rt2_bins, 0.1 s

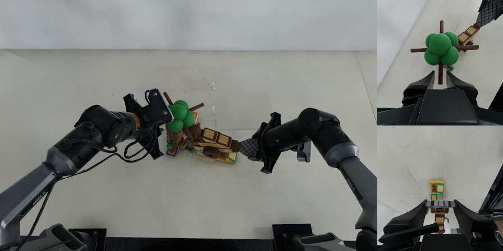R 255 -180 149, 10 36 -93, -96 27 0, 56. L 285 90 226, 40 -30 -87, -85 -47 -23, 24. Camera 2 2 849, 42 1 -91, 1 -100 0

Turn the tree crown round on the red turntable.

0 127 128 128 128 129 128 118 129 130 128 128 128 127 229
